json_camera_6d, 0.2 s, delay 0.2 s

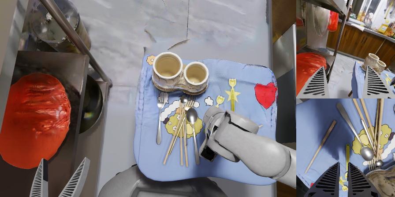R 226 67 805, 19 -2 98, -86 -48 16, 23. L -211 163 623, 12 -81 57, 93 -11 -35, 119. Camera 857, -7 -22 -97
{"right": {"position": [0.226, 0.067, 0.805], "rotation": [-0.466, 0.877, 0.113, -0.863, -0.479, 0.159], "gripper": 0.023}, "left": {"position": [-0.211, 0.163, 0.623], "rotation": [-0.347, -0.573, -0.742, 0.930, -0.109, -0.351], "gripper": 0.119}}

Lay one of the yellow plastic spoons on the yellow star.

{"right": {"position": [0.220, 0.050, 0.807], "rotation": [-0.441, 0.891, 0.107, -0.877, -0.453, 0.160], "gripper": 0.023}, "left": {"position": [-0.211, 0.163, 0.623], "rotation": [-0.347, -0.573, -0.742, 0.930, -0.109, -0.351], "gripper": 0.119}}
